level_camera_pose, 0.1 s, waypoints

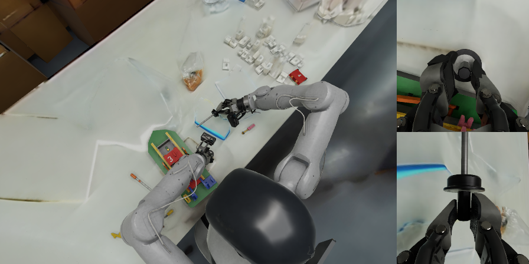R 106 1037 443, -87 50 -6, -44 -71 55, 16. L 56 1097 223, 35 84 41, 86 -12 -50, 16. Camera 1186, 0 95 30, 100 0 0
R526759361413550494456429555016 L514774306535584541586488450016

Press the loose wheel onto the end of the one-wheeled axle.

R524761357414550494455429555000 L506768305540580544589477461000
